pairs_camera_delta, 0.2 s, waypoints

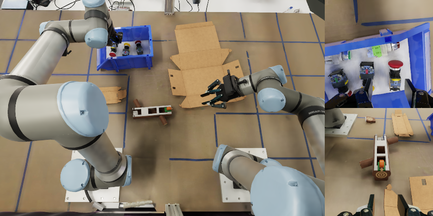R 194 -40 842, -77 27 58, -9 -95 31, 36. L -259 -329 929, -5 18 98, -100 -7 -4, 49. Camera 959, 1 -31 -95

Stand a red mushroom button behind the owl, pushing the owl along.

R: position x=+0 y=+1 z=+0 rotation rx=+0.0 ry=-0.2 rz=+0.3 grip=+1 | L: position x=-21 y=-44 z=+50 rotation rx=+3.0 ry=-0.2 rz=+3.3 grip=+2
